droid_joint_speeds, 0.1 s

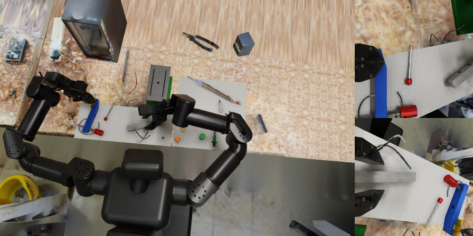R joints -87 -37 78 -123 -49 57 48, 330 59 65, -17 52 -84, 95 32 1, 49. L joints -61 80 -52 -98 20 7 -91, 407 359 75, -7 -43 -90, -98 18 -1, 0. Camera -20 -146 1445, 28 3 -96, 13 -99 0

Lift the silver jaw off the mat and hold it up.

[0.00, 0.00, 0.00, 0.00, 0.00, 0.00, 0.00, 0.52, 0.02, -0.01, -0.01, 0.02, -0.01, -0.02, 0.02, 1.00]
